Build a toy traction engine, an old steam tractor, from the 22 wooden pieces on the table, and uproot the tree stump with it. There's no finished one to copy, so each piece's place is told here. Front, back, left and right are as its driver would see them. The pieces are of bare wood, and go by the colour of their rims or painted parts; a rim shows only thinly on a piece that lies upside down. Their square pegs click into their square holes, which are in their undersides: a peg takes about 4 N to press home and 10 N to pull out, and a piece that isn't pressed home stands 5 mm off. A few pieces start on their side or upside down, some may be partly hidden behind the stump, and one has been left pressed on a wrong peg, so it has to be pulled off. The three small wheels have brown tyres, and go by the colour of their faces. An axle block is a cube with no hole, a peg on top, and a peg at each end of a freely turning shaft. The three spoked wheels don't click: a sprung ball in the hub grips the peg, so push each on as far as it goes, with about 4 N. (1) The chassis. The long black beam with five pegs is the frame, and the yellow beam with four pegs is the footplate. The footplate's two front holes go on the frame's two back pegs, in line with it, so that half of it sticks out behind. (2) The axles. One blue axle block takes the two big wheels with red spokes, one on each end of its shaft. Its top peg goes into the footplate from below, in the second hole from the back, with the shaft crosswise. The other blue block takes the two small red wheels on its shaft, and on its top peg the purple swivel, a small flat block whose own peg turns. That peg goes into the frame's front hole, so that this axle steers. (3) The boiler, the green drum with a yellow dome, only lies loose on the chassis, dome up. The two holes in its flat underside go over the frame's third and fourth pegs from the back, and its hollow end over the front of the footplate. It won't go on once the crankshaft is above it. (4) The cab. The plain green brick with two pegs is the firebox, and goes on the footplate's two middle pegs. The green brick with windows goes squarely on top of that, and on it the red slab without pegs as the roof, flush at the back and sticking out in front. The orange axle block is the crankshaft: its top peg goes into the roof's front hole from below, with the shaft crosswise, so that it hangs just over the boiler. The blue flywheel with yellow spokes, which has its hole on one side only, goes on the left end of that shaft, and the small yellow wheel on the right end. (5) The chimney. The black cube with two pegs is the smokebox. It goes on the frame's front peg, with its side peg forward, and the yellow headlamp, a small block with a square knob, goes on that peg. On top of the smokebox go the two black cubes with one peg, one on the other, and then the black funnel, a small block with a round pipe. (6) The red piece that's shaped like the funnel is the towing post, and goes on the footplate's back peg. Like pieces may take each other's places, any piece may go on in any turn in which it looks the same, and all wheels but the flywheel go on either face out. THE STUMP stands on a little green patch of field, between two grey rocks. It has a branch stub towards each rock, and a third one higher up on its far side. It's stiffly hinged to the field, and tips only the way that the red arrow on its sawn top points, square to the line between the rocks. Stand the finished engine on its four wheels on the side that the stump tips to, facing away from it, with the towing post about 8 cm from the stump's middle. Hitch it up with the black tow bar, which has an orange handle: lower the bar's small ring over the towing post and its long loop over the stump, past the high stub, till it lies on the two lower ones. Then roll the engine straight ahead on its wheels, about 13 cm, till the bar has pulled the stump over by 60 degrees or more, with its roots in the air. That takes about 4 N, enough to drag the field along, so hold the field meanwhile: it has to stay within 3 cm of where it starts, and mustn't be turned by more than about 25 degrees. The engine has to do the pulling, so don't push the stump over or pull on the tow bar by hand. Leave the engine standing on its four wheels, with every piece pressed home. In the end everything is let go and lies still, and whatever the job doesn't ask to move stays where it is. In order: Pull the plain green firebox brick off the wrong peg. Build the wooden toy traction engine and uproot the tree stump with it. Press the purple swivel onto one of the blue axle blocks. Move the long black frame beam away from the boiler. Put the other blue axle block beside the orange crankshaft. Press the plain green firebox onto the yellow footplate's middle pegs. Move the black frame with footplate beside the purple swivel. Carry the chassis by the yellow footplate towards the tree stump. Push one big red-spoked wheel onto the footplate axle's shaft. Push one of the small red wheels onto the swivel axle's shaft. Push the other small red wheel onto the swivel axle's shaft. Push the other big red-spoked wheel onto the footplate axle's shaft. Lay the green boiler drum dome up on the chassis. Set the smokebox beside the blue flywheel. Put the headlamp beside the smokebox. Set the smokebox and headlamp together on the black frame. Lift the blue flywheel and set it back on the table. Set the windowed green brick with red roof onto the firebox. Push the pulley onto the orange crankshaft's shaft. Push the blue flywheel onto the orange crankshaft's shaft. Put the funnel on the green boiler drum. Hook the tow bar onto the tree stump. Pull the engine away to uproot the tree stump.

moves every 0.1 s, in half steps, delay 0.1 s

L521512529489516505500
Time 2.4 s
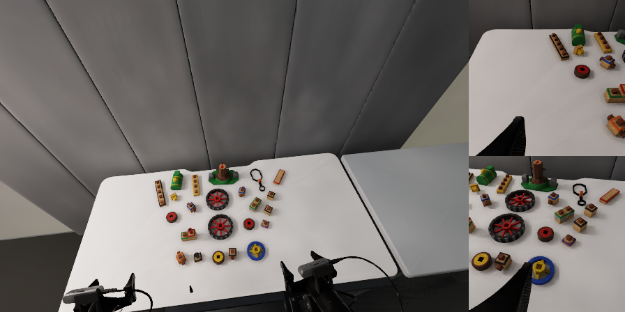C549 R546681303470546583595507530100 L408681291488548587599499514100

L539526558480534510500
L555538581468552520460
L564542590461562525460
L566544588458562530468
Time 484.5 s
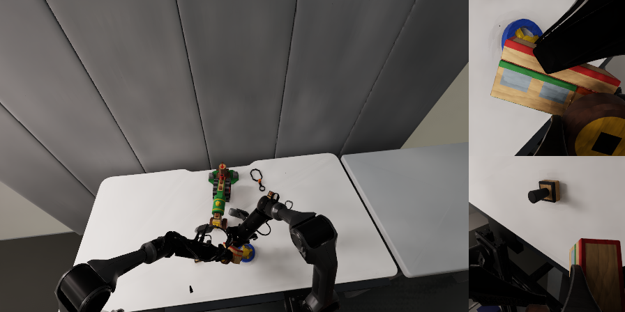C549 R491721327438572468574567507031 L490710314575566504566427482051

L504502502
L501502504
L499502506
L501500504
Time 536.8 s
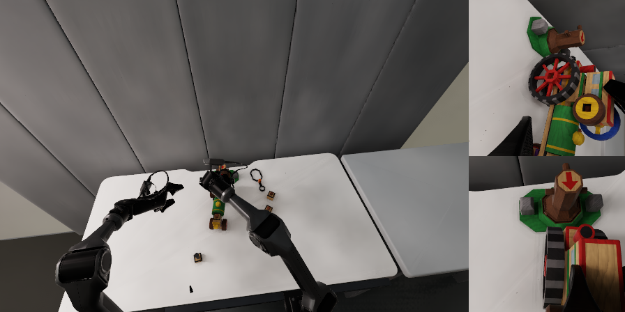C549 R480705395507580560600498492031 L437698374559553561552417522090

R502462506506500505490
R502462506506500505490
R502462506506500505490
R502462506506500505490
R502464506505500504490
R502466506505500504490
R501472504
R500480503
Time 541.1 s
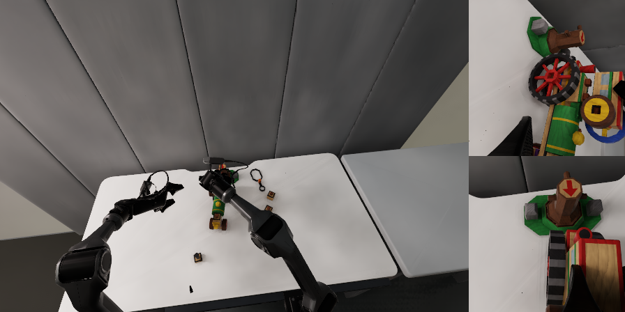C549 R480701394505578562600501492031 L437698374559553561552417522090

R502514503
R501512502
R501512502
R501510502
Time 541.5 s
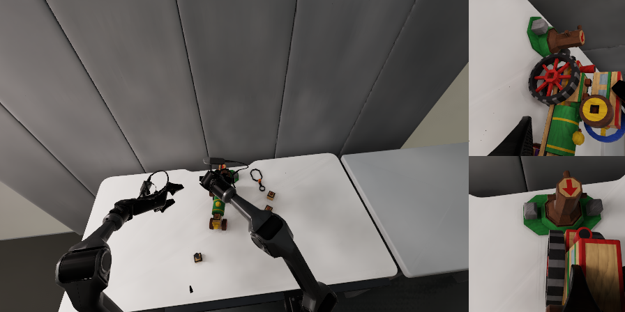C549 R480702395505578562600501492031 L437698374559553561552417522090

R501510502
R501510502
R500510500
R500508500
R500506500
hold
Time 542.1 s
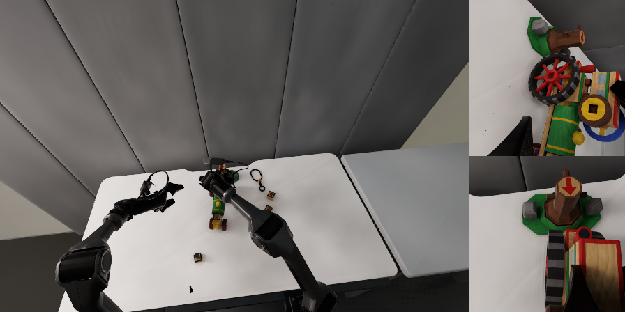C549 R480702395505578562600500492031 L437698374559553561552417522090

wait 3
R497494495
R493490490
R492488489
R492486489
R498488494
R500492500
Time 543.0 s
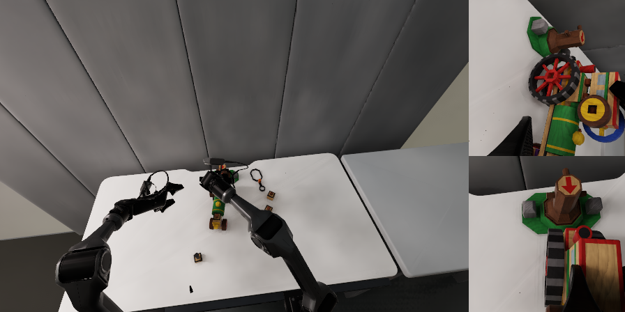C549 R480702395505578562600500492031 L437698374559553561552417522090

R504496502
R501496502
R501498502
R501500502
R501502502
R501504502
hold
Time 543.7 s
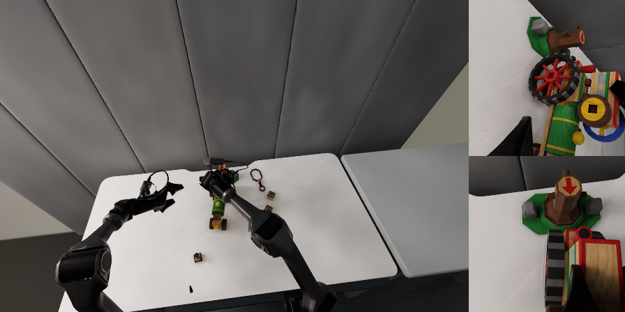C549 R480702395505578562600500492031 L437698374559553561552417522090

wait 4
R500500500
R500502500
hold
hold
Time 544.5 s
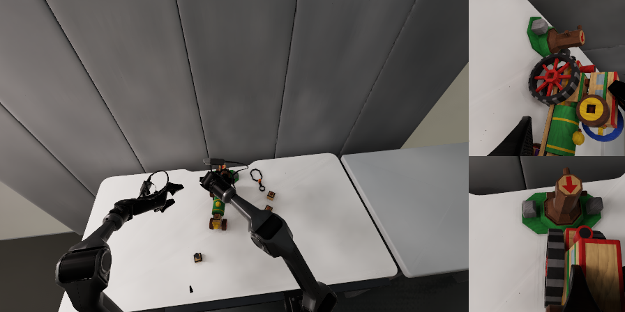C549 R480703395505578562600500492031 L437698374559553561552417522090

R500502500
hold
hold
R500502500499502498490
hold
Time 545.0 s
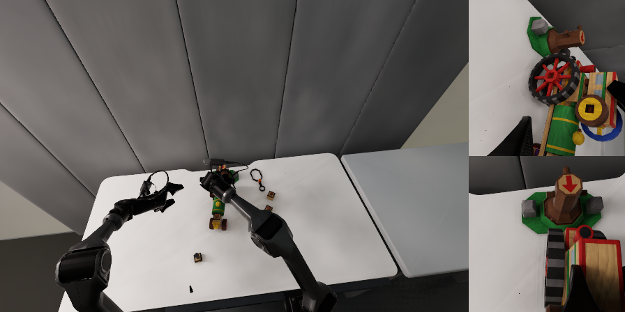C549 R480704395505578562600500492031 L437698374559553561552417522090

R500502500
R499504498
R499504498
R499506498
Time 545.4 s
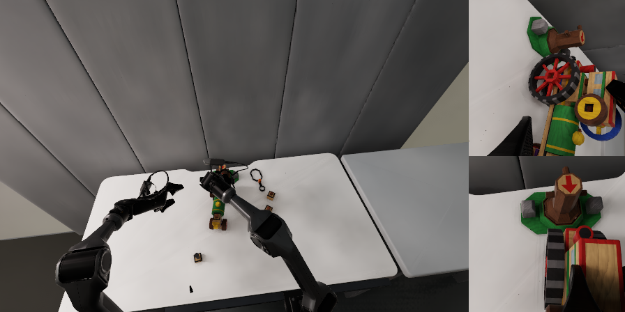C549 R480704395506578562600499491031 L437698374559553561552417522090

hold
hold
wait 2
R500514497
R501526494496502498490
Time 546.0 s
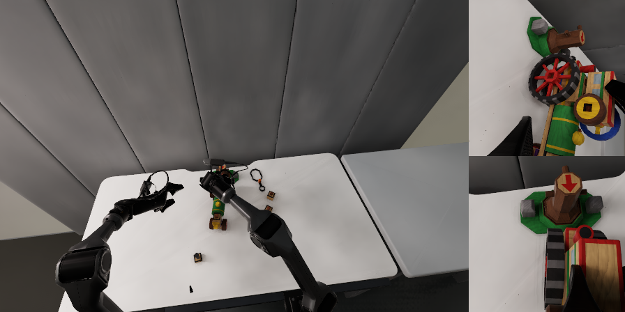C549 R480705395506579562600499491031 L437698374559553561552417522090

R503534493495502496490
R506542491492500496490
R506540491492500496490
R506538491492500496490
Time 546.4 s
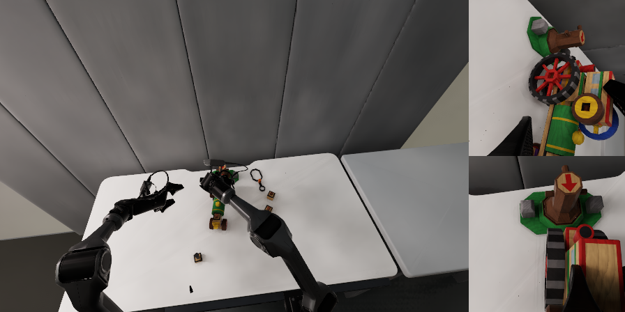C549 R480705395506578562600500491031 L437698374559553561552417522090

R505538489492500496490
R505538489490502497490
R505538489490502497490
R506536491492502496490
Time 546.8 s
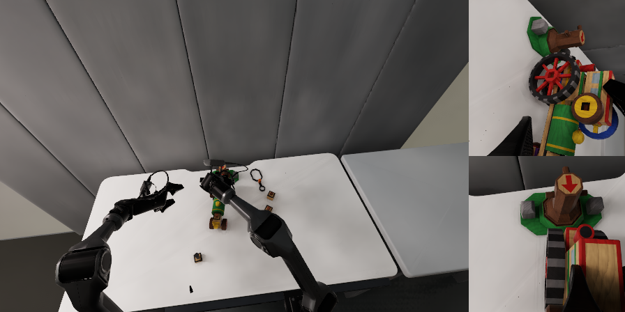C549 R480705395506578563600500491031 L437698374559553561552417522090

R506534491492500496490
R504530492492500496490
R504524492493502497490
R504520495
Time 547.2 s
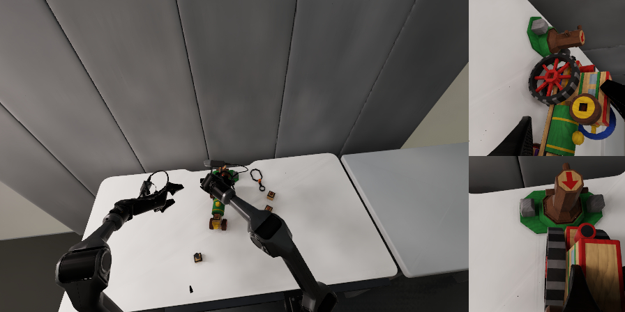C549 R480706395506578562600500491031 L437698374559553561552417522090

R504518495
R504520495
R504520495
R504520495
R504518495
R504518495
R504520495
R504520495
R504520495
R500502500500500500490
R495484503506498501490
R495486503
R496490501
R497490500
R498490501
R498490501
R498492501
R498492501
R500492503
R500492503
R500494503
R500494503
R500494503
R500494503
R500494503
R500494503
R498496501
R498496501
R498494501
R501496502
R501496502
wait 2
R498496501500500500515
R498498501500500500515
R500496500500500500513
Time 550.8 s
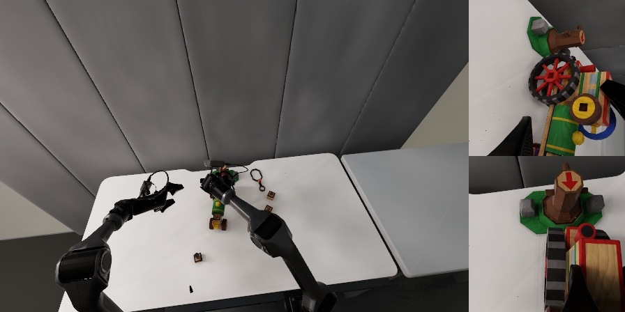C549 R481707395506578562600499491038 L437698374559553561552417522090

R500494500
R497492500
R497494500
R498494501
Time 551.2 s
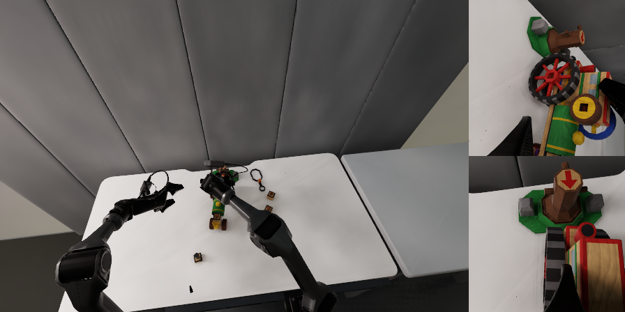C549 R481707395507578562600499491045 L437698374559553561552417522090

R500496500
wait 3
R499486488
R499474474
R496444456499492498500
R491420443499482498500
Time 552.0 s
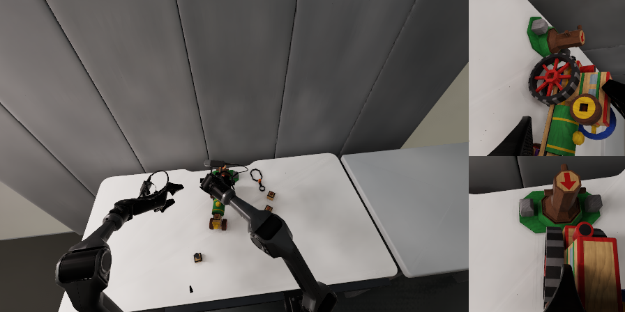C549 R481704394506578562600499491045 L437698374559553561552417522090

R477412413495444496500
R463414386490408493500
R452450367490384490508
R445482360493374493508
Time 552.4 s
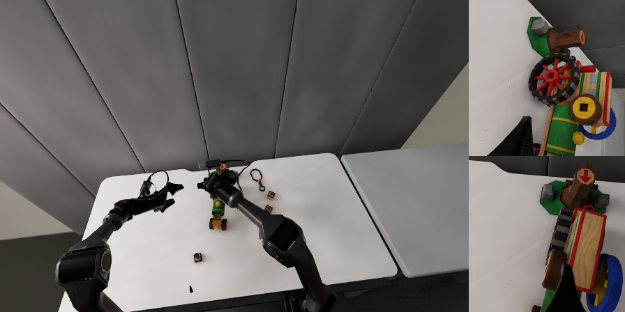C549 R478690380489580558597497522046 L437698374559553561552417522090

R444522356494370495505
R444546353495370496500
R446572352499374498500
R447590353500378500500
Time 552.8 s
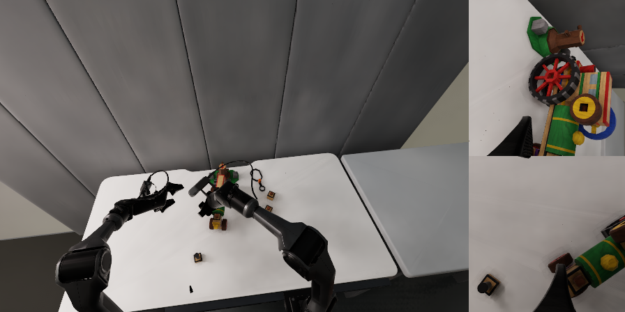C549 R470693355458585532557497582053 L437698374559553561552417522090

R453612369501390502500
R456626379501400502500
R463648403500420500500
R472666419499434498500
